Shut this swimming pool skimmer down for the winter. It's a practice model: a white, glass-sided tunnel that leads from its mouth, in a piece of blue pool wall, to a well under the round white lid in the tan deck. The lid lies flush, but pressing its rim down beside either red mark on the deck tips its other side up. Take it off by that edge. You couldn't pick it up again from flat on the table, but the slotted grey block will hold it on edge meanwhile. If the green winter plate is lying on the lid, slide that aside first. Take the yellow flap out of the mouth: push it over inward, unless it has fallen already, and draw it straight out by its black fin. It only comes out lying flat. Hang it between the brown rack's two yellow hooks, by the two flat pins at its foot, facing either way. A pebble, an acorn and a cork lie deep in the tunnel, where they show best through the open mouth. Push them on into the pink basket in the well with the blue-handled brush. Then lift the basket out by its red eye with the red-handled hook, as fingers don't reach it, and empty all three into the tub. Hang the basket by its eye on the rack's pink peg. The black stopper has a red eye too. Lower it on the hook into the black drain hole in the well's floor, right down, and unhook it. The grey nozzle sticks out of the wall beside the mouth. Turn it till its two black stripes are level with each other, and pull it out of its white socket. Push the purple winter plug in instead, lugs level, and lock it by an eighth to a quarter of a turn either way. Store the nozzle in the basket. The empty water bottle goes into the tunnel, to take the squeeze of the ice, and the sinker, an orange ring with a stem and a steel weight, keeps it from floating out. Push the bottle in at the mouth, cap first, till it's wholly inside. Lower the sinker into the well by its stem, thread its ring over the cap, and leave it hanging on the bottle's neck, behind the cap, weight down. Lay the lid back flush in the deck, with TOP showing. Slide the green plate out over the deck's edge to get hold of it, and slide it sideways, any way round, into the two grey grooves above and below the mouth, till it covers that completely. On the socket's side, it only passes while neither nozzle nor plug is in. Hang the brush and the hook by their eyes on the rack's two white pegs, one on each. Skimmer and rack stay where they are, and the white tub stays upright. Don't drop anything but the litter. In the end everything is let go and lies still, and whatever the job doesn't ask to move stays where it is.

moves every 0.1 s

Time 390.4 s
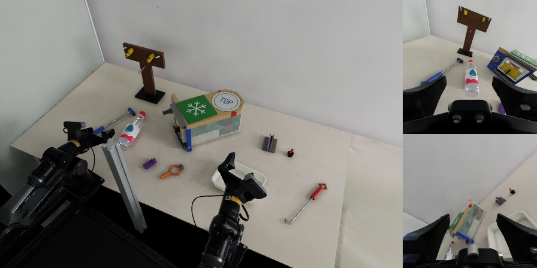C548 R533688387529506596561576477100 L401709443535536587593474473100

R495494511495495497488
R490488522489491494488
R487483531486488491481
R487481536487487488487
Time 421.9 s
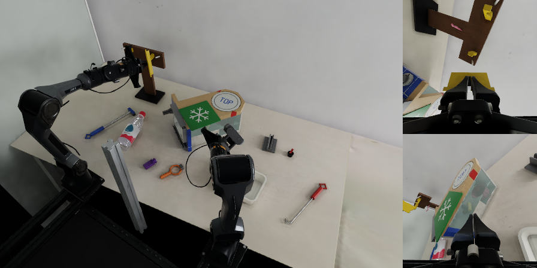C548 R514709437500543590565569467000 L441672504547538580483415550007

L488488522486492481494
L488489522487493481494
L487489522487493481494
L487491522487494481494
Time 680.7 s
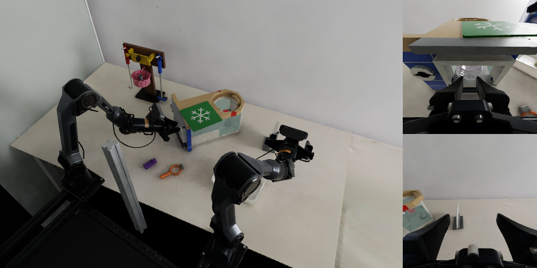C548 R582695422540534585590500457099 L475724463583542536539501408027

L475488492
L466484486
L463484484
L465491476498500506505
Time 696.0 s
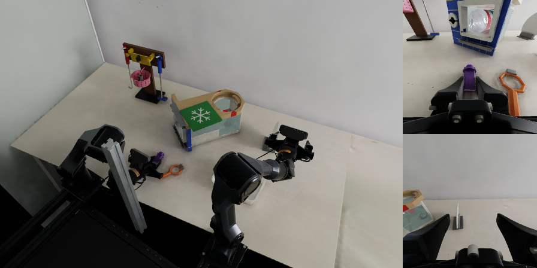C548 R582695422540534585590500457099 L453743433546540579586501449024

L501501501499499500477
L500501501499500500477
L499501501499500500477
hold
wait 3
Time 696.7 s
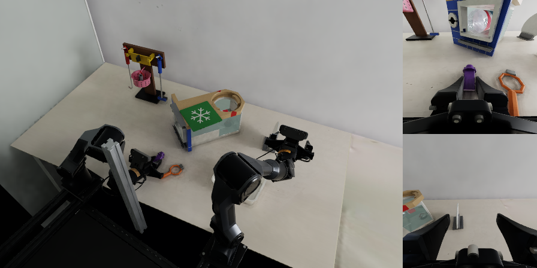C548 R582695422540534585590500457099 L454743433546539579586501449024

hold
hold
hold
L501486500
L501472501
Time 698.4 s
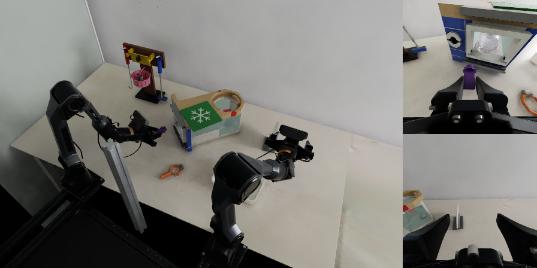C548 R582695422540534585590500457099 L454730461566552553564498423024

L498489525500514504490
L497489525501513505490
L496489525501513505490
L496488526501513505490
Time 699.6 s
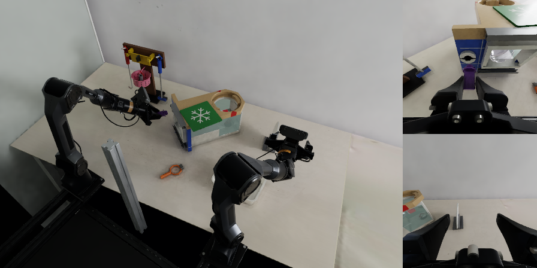C548 R582695422540534585590500457099 L454722479573560533539504408024

L506500505
L508499506
L510499505
L511498504501501500490
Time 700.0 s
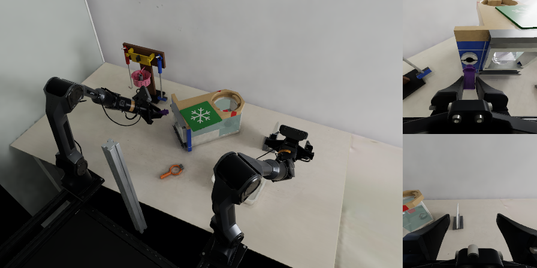C548 R582695422540534585590500457099 L455722481572561533539504408024

L508499503
L505499503
L504499502
L504499501
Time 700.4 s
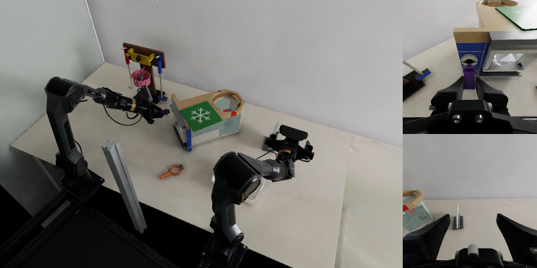C548 R582695422540534585590500457099 L456722481572560533539504408024

L504499501
L503500501
L503500501
L503499501
L503499501
L503499501
L503499501
L503500501
L503500501
L502500501
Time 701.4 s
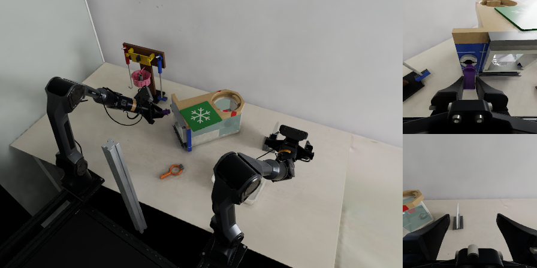C548 R582695422540534585590500457099 L457722481573560533538504408024

L501499502
L501499502
L501499502
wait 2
L503500502
L506500503
L507500503500499501490
L506500503
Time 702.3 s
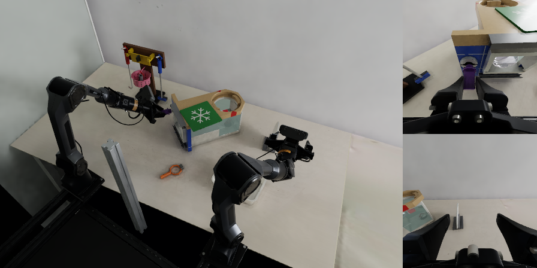C548 R582695422540534585590500457099 L458722482572561533539505408024

L505500503
L505501503
L506501503
L508501503
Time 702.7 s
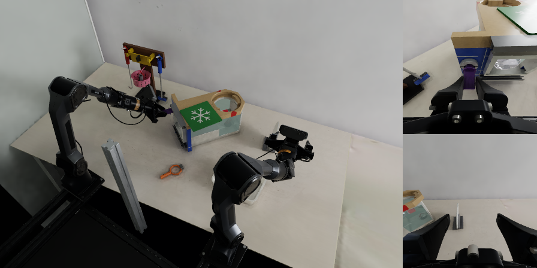C548 R582695422540534585590500457099 L460722483572561534539505408024

L508500504
L509500504
L507500503
L504500502
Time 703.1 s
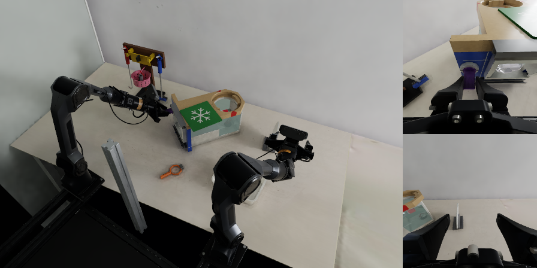C548 R582695422540534585590500457099 L462723484572561534539505408024

hold
hold
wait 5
L501500500507500502490
L500499500514500505490
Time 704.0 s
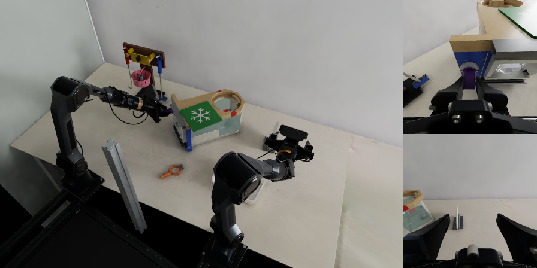C548 R582695422540534585590500457099 L462723484571561536539508408024

L500499500519500507490
L500499500519500508490
L500499500519500508490
L500499501519500507490
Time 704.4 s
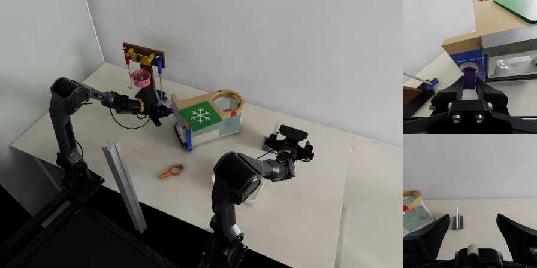C548 R582695422540534585590500457099 L462722484566558548538529412024

L500499501520500507490
L500498501520499507490
L500499501521499508490
L500499501522500508490
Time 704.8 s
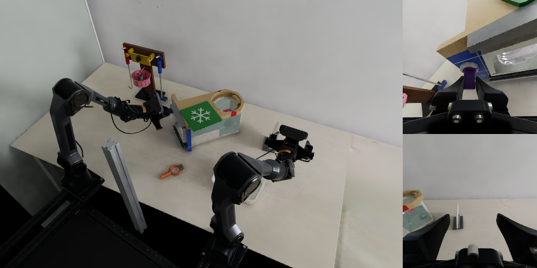C548 R582695422540534585590500457099 L462722484561553559534550420024

L500499501523500508490
L500499501524500509490
L500499500525500509490
L500499500525500510490
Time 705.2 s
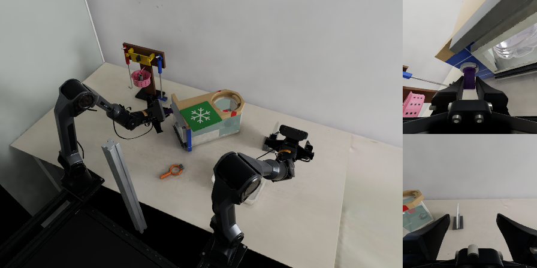C548 R582695422540534585590500457099 L462722484556542571529570435024

L499498500525500510490
L499498500525500510490
L500498500525500510490
L500498500525500510490
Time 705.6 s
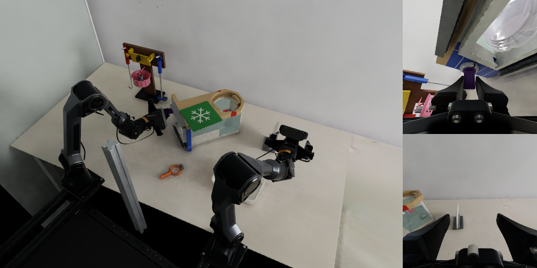C548 R582695422540534585590500457099 L462722484553528580521587456024

L500498500518500507490
L500498500510500504490
L500498501504500502490
hold
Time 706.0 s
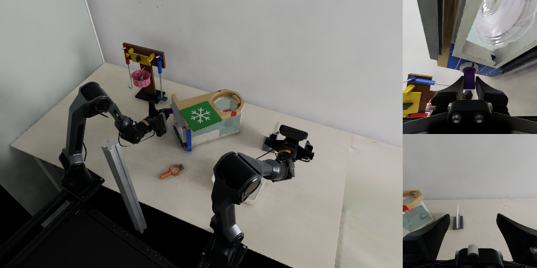C548 R582695422540534585590500457099 L462722484552522583517592465024

hold
L500499500502500501515
L500499500502500501515
L500498500502500501511
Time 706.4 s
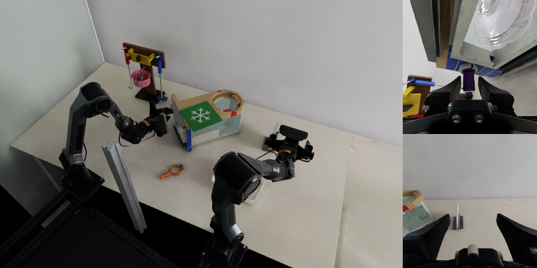C548 R582695422540534585590500457099 L463722484552522582515593465036

L498498501
L497498501
L497498501
L485496493
L473495486
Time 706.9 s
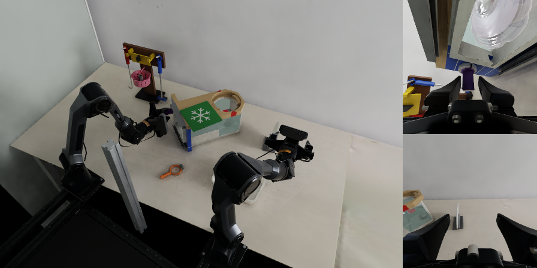C548 R582695422540534585590500457099 L461723483552523582514593465037

L465497479496500499500
L463498476492500498500
L472501478486500497500
L480507481481500497500
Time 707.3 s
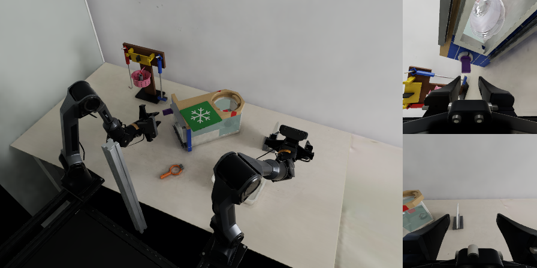C548 R582695422540534585590500457099 L452723475553530579515589456037

L488511483477500498500
L492513483476500498500
L494513483476500499500
L495511483476500499500
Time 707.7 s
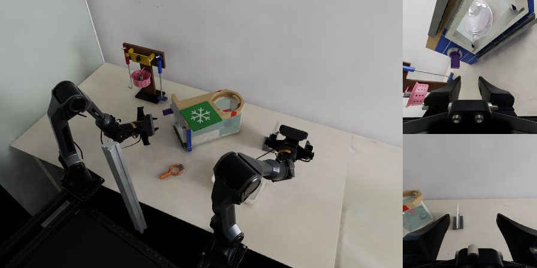C548 R582695422540534585590500457099 L451727470553550568516574434037

L498508483476499500500
L499506483477498500500
L500505481477497501500
L500504479477497502500
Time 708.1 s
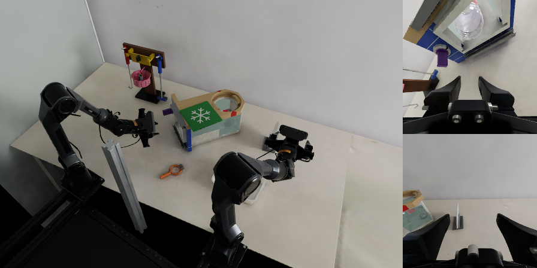C548 R582695422540534585590500457099 L452730463552567554517554417037

L502503477477496503500
L502502475477494504500
L504501471478493506500
L504499468479492507500
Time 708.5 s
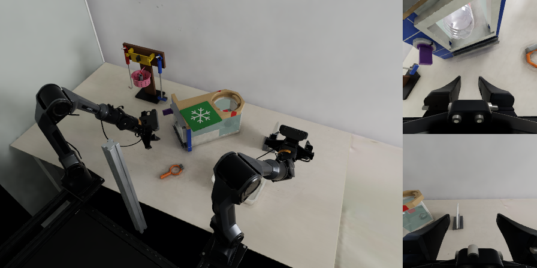C548 R582695422540534585590500457099 L454731455545581537520532407037

L505498465480490508500
L505498464481489510500
L506497462483488511500
L506497460484487512500
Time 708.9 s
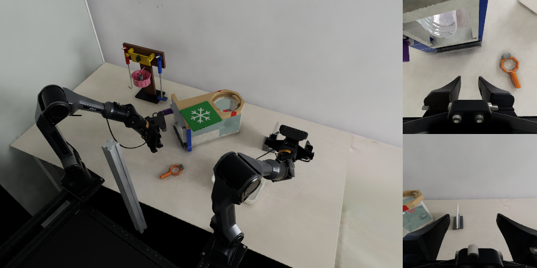C548 R582695422540534585590500457099 L458730443532592524528515405037

L506499458485486513500
L504500458485486513500
L501501470490490510500
L501500471491490510500
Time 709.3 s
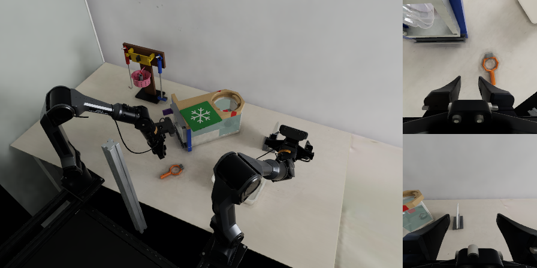C548 R582695422540534585590500457099 L460729431518597515538507408037

L502499470491490510500
L502499469491489509500
L499500479494492506500
L498500483495493506500
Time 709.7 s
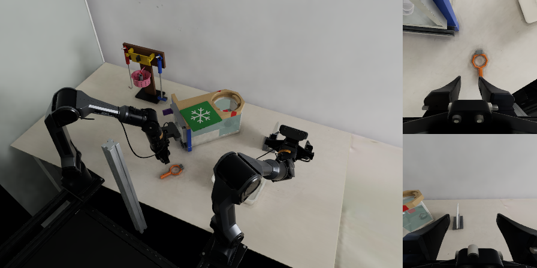C548 R582695422540534585590500457099 L462728423509599509546504411037

L499500484495494506500
L499500484495494505500
L498500485496494505500
L498500487496495504500
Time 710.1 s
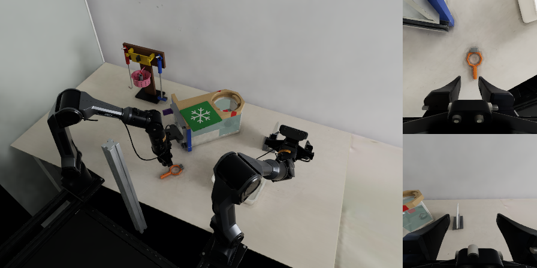C548 R582695422540534585590500457099 L464728418504600506550503413037

L498500489497496504500
L498501490497496504500
L498501490497496504500
L498500491497496503500
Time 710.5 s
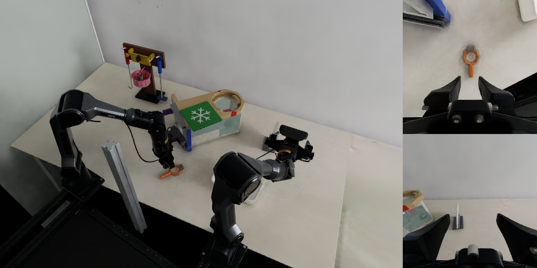C548 R582695422540534585590500457099 L464727415501600503553502415037

L497500494498497502500
L497501496498498502500
L496501498
L496501499
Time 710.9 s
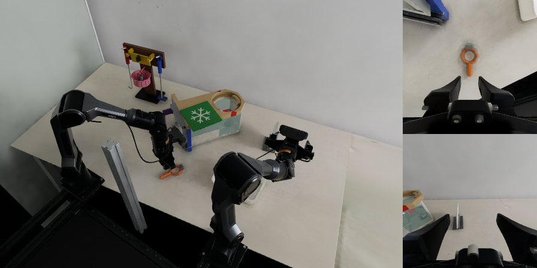C548 R582695422540534585590500457099 L464727414500600502554502416037

L496501499
L496501499
L496501499
L497501499
L497501499
L496501499
L496501499
L496501499
L496501499
L496516498
L496528498
L496531498
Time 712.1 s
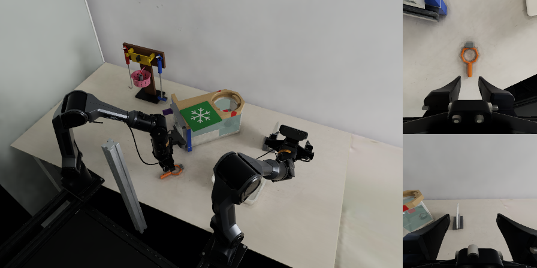C548 R582695422540534585590500457099 L464732414498600502554502416037

L498529498500498500500
L499525498
L498520498
L498517499
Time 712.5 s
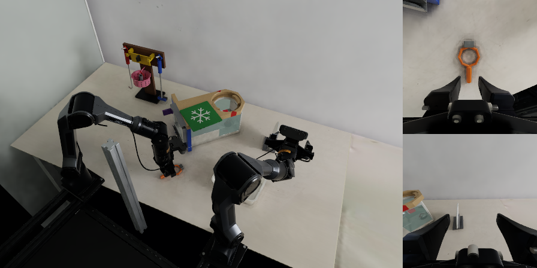C548 R582695422540534585590500457099 L464739413499600502555502416037

L498515500
L497514500
L497511500
L497510500
